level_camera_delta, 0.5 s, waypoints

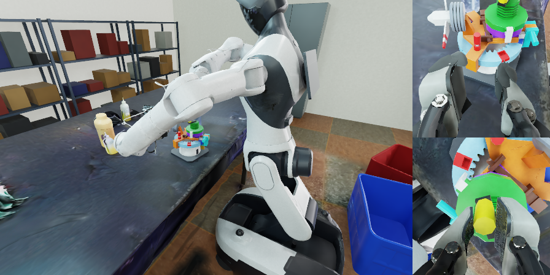R -92 451 1059, -23 97 -12, -47 0 88, 19. L -198 430 884, 32 20 93, 95 0 -32, 25. Camera 684, 0 47 88, 100 0 0

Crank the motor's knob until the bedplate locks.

R543500495500499500496 L500500500501498500501
